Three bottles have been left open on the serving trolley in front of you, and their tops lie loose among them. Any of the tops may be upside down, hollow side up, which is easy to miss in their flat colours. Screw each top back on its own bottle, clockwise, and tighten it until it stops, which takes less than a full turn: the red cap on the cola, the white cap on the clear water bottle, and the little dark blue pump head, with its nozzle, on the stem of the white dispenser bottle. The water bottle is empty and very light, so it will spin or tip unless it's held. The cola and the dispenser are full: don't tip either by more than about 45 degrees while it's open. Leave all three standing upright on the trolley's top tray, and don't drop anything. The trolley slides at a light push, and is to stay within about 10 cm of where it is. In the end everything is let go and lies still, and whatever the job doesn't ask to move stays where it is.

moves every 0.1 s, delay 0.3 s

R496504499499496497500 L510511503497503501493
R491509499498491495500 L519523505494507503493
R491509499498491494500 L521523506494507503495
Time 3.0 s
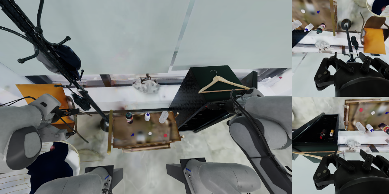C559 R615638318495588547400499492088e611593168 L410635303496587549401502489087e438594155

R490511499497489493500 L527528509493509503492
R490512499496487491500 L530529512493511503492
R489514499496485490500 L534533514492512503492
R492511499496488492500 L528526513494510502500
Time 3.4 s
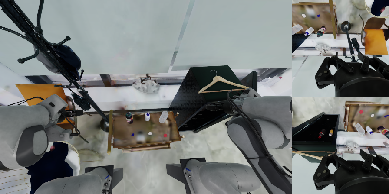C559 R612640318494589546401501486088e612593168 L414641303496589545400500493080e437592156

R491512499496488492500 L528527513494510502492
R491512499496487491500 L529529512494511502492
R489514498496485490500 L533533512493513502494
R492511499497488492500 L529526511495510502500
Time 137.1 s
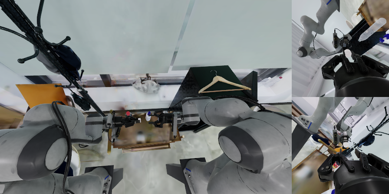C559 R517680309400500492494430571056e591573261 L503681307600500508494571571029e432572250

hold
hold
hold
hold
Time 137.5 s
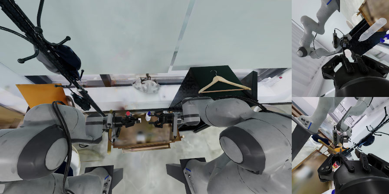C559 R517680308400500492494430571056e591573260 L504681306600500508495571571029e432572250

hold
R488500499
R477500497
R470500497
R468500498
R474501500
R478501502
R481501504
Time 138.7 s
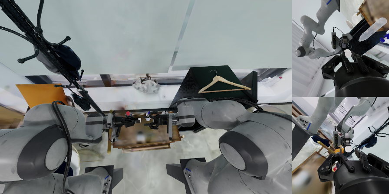C559 R508680305400500491493430571056e589573259 L504681307600500508495571571029e432572250

R482503504
R484503504
R487504505
R490504505
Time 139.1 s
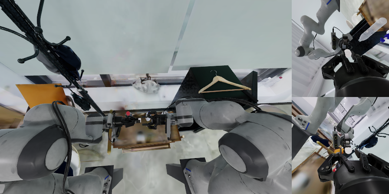C559 R505680305400500491494429571056e588573258 L504681307600500508495571571029e432572250

R492504505
R492504505
R492504505
R493504504
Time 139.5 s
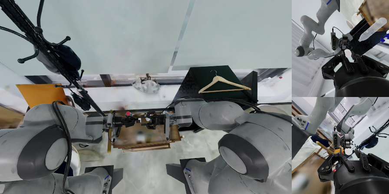C559 R504679305400500491494429570056e588573258 L504681307600500508495571571029e432572250

R495505503
R497505502
R499504502
R500502501
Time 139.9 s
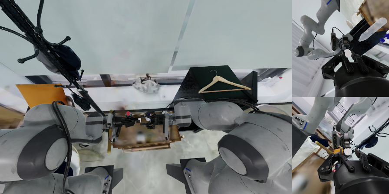C559 R502679306400500492494430571056e587573258 L504681307600500508495571571029e432572250

hold
hold
R501498499
R501498499
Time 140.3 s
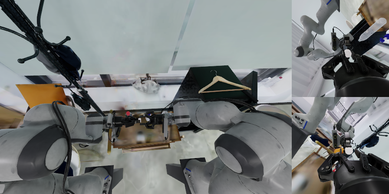C559 R502681306400501492494430571056e586574259 L504681307600500508495571571029e432572250

R501498499
R501498499
R501498499
R501498499
R501498499
R501498499
R501498499
R501498499
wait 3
R502499500501500500460
R502499500501500500460
R502499500501500500460
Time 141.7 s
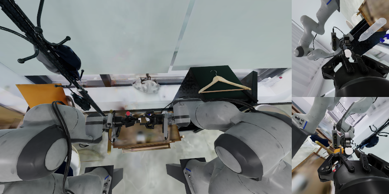C559 R501681306400500492494430571056e586574259 L504681307600500508494571571029e432572250

R502499500501500500460
R501500499501500500468
R501500499500500500470
R501500499500500500470
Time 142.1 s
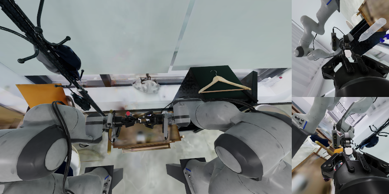C559 R501680306400500492494430571031e586574259 L504681307600500508494571571029e432572250

R501500499500500500470
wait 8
L499499501500500500519
L499499501500500500519
L499499501500500500519
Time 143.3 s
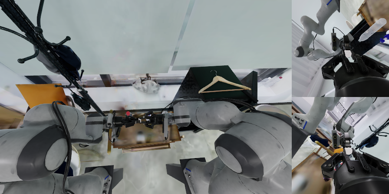C559 R502680306400500492494430571030e586574259 L504681307600500507495571571029e432572250

L499499501500500500511
hold
R499499501
hold
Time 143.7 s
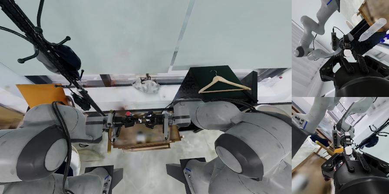C559 R502681306400500492494430571030e586574259 L504681307600500508495571571047e432572250

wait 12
R514501502501500499490 L486501499500500501500
R529501504501500497490 L471502498501500502500
R530500504501500497490 L470501499
R532498508505500491490 L479502503503500508505
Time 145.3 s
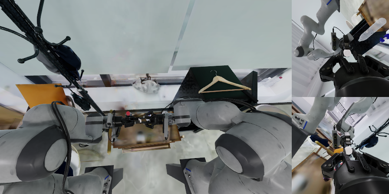C559 R502680306400500492494429571030e586574259 L504680307600500507494571571048e432572249

R530496508508499485490 L491503505506501515505
R529495510511498479490 L501507507508503521508
R529491512512498476490 L506508508509505526500
R528489514512498476490 L509508507510506527508
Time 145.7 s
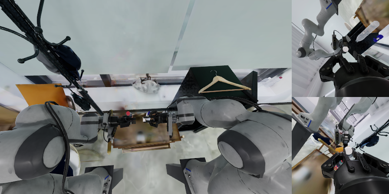C559 R510682309401506490489428568030e590573258 L496683307600505507491569571051e431572248

R528489515512497476490 L510509506510507527500
R527492515512496476490 L509511506509507527508
R526495515512496476490 L508513506509508527500
R525497515513495476490 L507514506508509527507
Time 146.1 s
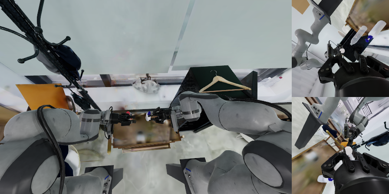C559 R519683313406531488468425557030e601568250 L496686310596528504479560577059e434569239

R523498514513494477490 L507514507508509526500
R521499514513493477490 L507515507507510525507
R521500515513493478490 L507515507507511525500
R520501515513492478490 L507517506507512524507
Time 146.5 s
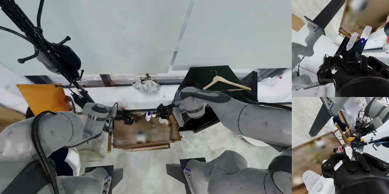C559 R529682318417554487446428544030e609566242 L498689313585553500472546584068e437567232

R521501515513492477490 L508517506508513524500
R521502516512492477490 L509518506509514523506
R521501516511492477490 L510520505509514522500
R522502516510492477490 L510522505509515520505
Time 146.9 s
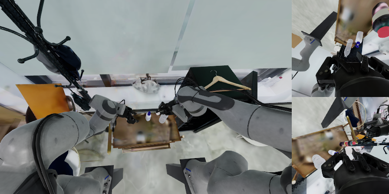C559 R536682322434574489427438528030e612566238 L499692315568573496472532590076e439567230

R522503516509491477490 L511524504508516519500
R523503517508492476490 L511525503508518519505
R523504517507492476490 L511525503508519518500
R523506517506492475490 L512525502508520517500
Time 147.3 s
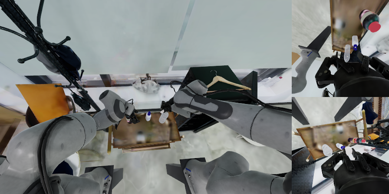C559 R545684327455589492411456513030e612566236 L501695317549587496480516597081e441567230

R522508517505491475490 L513525501508520516500
R519508514503492477490 L513525500508521515500
R515508512501493480490 L513525499508521514500
R507506508501473487490 L513525498508522513500
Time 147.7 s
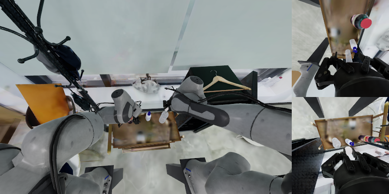C559 R554684332480598498402480502030e610566236 L502699318529596497496504600084e443568233

R500504505500452493490 L512525497508522513500
R496503502499435497490 L512525495508523513500
R495502500498427498490 L512525495508523513500
R494501499499422499490 L511525494507524512500
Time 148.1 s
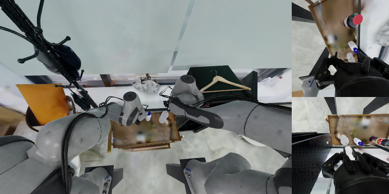C559 R560686335498600502401499485030e608566238 L505703319514599503517494598084e446569237

R494501499499423499490 L511525495507524512500
R493501499499442499490 L507521496504517509500
R493501499499441500490 L508521496504516509500
R492501499499435500490 L509521496505518510500
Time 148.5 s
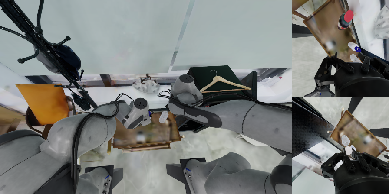C559 R561686336500600501434501425030e607566239 L508707319502599512541488591084e448570240

R492501500499426500490 L512522495507521512500
R492501500499422500490 L516524493508522512500
R492501500499443500490 L519525492509523512500
R491501500499464500490 L520526492509523513500
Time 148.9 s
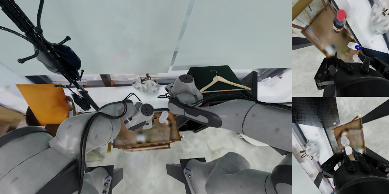C559 R561686336501600501489501401030e607566240 L510710318494598521557486581084e450571242

R491501499499481501490 L522525492510522513500
R491501499499490501490 L522525492512521513500
R492501500499494501490 L523524493514520513500
R492501500499496501490 L524523493515519513500
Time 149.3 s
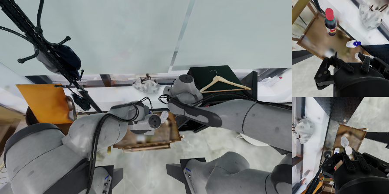C559 R561686336501600501540501408030e607566240 L516713317490593534575485564084e455573244

R492501499499497501490 L526522493517519513500
R492501499 L528521494518518512500
R494501500 L529521494520517512500
R496501500 L531521494521516511500
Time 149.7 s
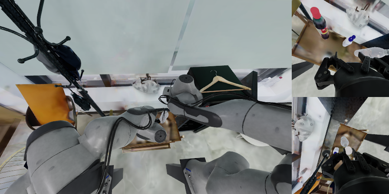C559 R561686336501600501545501411030e607566240 L524717315490586550588484544084e461576245

L532521493522515510500
L533521493522514510500
L533522493523513510500
L533522493523513510500
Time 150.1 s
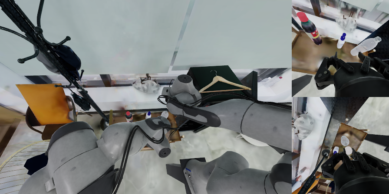C559 R559686336500600501547501412030e607566241 L534719313494572569596484525084e470580245

L533523493524512511500
L533523492524511512500
L531525498524509512500
L528525502522507512500
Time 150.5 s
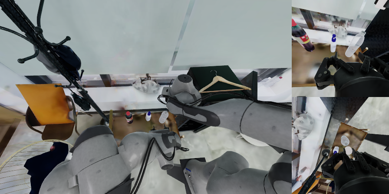C559 R559686336500600500546500411030e607566241 L545721310501554584599486508084e481587243

L521525506517505511500
L511524512511503509500
L503521516506501507500
L497517518503500506500
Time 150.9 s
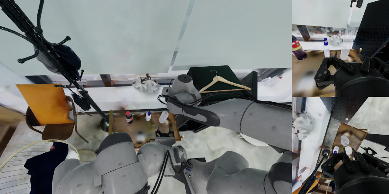C559 R559686336500600500546500411030e607566241 L556723309506533594600493496084e493597240

L494514516502499506500
L493514512501499506500
L493516509500500506500
L493518509500500506500
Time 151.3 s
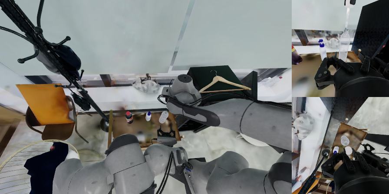C559 R559686336500600500546500411030e607566241 L559726313508526596600495493084e498603240

L492519509499500506500
L492520506499499506500
L492519504498499506500
L492519501498500506500
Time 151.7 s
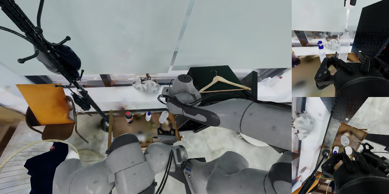C559 R559686336500600500546500411030e607566241 L560725316508524597600495493084e498604241

L491518500498500506500
L491518500498500506500
L491518500498500506500
L492516500498500506500
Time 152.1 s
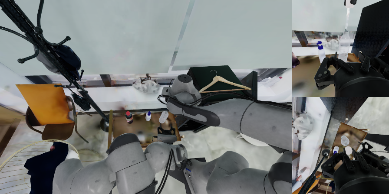C559 R559686336500600500546500411030e607566241 L560726317508524597600495493084e499605242

L494512500498500505500
L498506500499500504500
hold
L502498499
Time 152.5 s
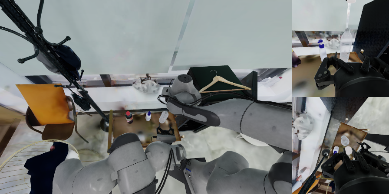C559 R559686336500600500546500411030e607566241 L558730317507525597600498494084e499606242

L502498499
L500499498
L499499499
L498499499
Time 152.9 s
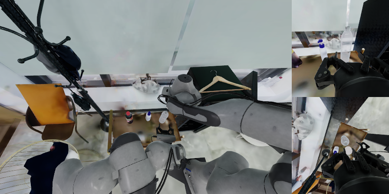C559 R559686336500600500546500411030e607566241 L558731318506526596600501493084e500607243

L498499499
L498499500
L498499500
L498499500
L498499499
L498499499
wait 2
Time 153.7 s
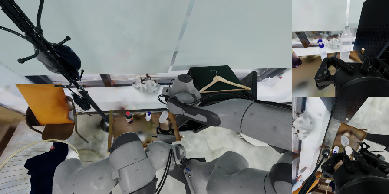C559 R559686336500600500546500411030e607566241 L558731318506526596600501493084e500607243

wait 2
R500510500 L502501514
R500520499 L504504529
R500522500 L505505533
R498528503 L507509538
R497529506 L509513537
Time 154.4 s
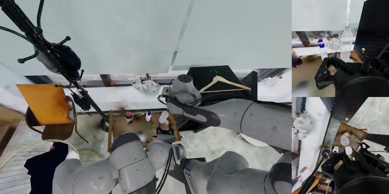C559 R559687335500600500546500411030e607566241 L557731318505526596600501494084e500607243

R497530508 L510516534
R497524508 L511515524501503500500
R497521508 L511514521501503500500
R497518508 L511513518501503500500
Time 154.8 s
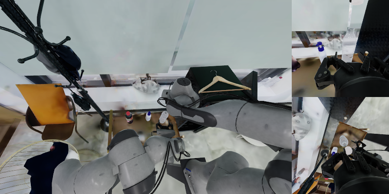C559 R560693333500600499546499411030e605566242 L557730328503527596600500496084e499608246

R497517508 L511511517501503500500
R497516508 L510511517501503500500
R497515508 L509510517501504501500
R497515508 L508510516501504501500
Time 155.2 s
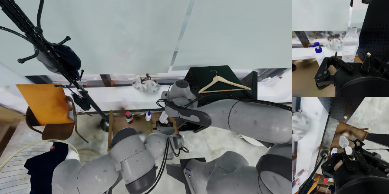C559 R560697334501600499545498411030e602567245 L557732333503527596600500497084e499611249

R497514507 L508510516501503501500
R497514507 L508510515501503500500
R497512507 L508510512501503500500
R497509507 L508509509501503501500
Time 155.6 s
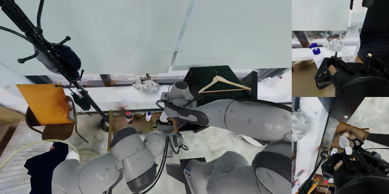C559 R560700334501600499545498411030e601567247 L558733336503527596600500497084e500613250

R498507507 L508508507501503501500
R498506507 L508507505501504501500
R498506507 L507507505501504500500
R498506507 L507507505501503500500
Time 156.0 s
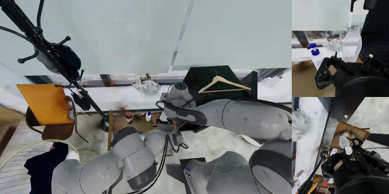C559 R560702334501600498545498411030e600568248 L558734338503527596600500497084e500614251

R498506506 L505506505
R499504504 L504505503
R500502503 L503503501
L502501500
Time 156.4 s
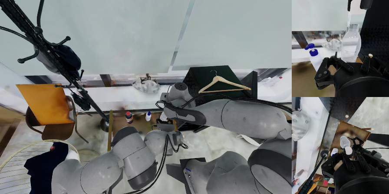C559 R559702335500600500546500411030e600568248 L559735339505526596600501495084e500615251

L501499499
R500498501 L500498499
R500498501 L500498498
R500498501 L499498498
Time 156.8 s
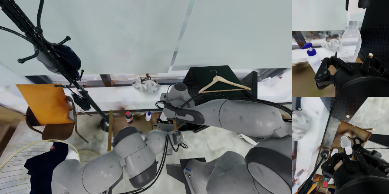C559 R559704335500600500546500411030e599568249 L560736340505526596600501494084e501617252

R500498501 L499498499
L498498499
L498499499
L498499499
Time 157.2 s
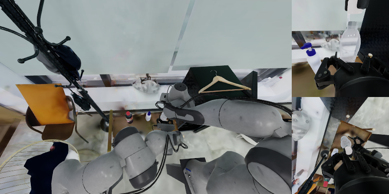C559 R559704335500600500546500411030e599568249 L560736340506526596600500494084e501617251

L498499499
L498499499
L498499499
L498499499
L498499499
L498499499
L498499499
L499498499
L499498500
L500498500
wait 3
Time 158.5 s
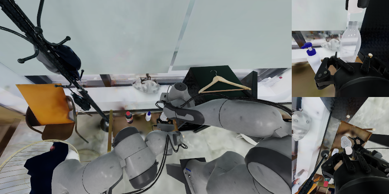C559 R559703336500600501546501411030e599568249 L560736340506526596600500494084e501617251

hold
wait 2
L500500500499500500460
L500500500499500500460
L499500500500500500460
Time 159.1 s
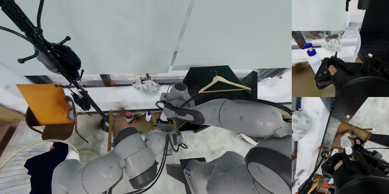C559 R559703335500600500546500411030e599568249 L560736340506526596600500494084e501616251

L499500500500500500460
L499500500500500501460
L499501500500500501460
L499501500500500500460
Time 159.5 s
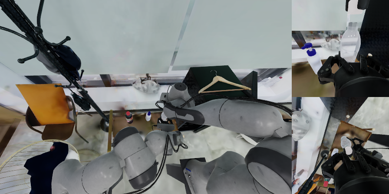C559 R559703335500600500546500411030e599568249 L560736340506526596600500494061e501616251

L500501500500500500460
L500501500
hold
hold
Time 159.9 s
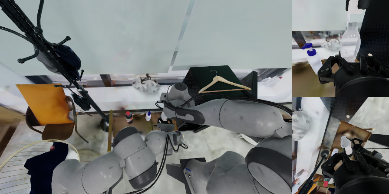C559 R559703335500600500546500411030e599568249 L560736340506526596600500494060e501616251

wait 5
R501504501
R501508501
R501513502
R501518502
R501522502
R500523503
R500520504
R499518505
R499518503
R500520502
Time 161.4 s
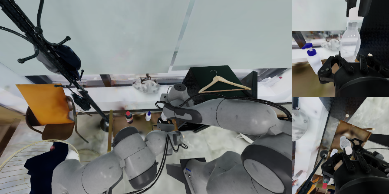C559 R560706335500600499546499411030e597569251 L560736339506526596600500494060e501616251

R500521502
R500521502
R500517502
R501515502
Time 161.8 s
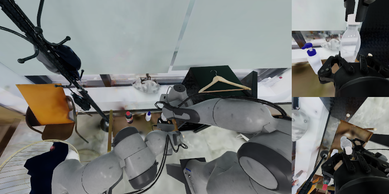C559 R559709335500600499546499411030e596569252 L560736339506526596600500494060e501616251

R501515501
R501515501
R501515501
R501515501
R501515501
R501515501
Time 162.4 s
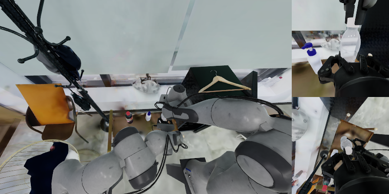C559 R559710336500600499546500411030e595570253 L560736339506526596600500494060e501616251

R501515501500514499490
R501515501500529499490
R502515501500541499490
R502515501500547498490
R502515500500550498490
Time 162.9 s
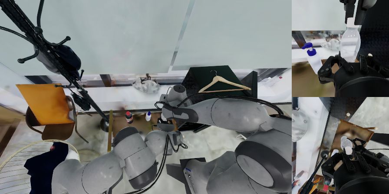C559 R559710336499600499541500409030e595570253 L560736340506526596600500494060e501616251

R501514501500551498490
R501513501500551498490
R501512501501552498490
R501511501501552498490
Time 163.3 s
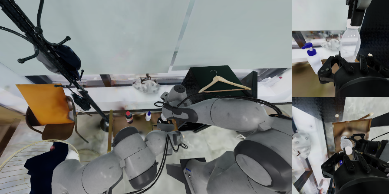C559 R559710336499600499498499400030e595570253 L560736340506526596600500494060e501616251

R501509501501551498490
R502509501501551498490
R502509500500551498490
R502509500500551498490
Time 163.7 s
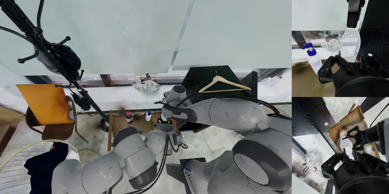C559 R559711336499600499449499414030e594570253 L560736340506526596600500494060e501616251

R502509500500552498490
R502509500500552498490
R502509499500552498490
R502509499500552498490
